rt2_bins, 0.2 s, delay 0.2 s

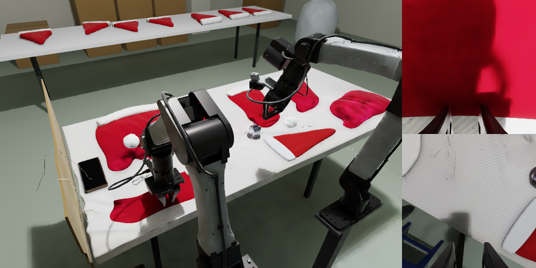R 296 -131 225, 30 19 -93, 50 -86 -1, 24. L 306 230 20, -1 0 -100, 0 -100 0, 24. Camera -230 419 659, 71 -41 -57, -50 -86 0

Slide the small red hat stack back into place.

0 128 128 128 128 128 128 190 132 128 128 128 128 128 190
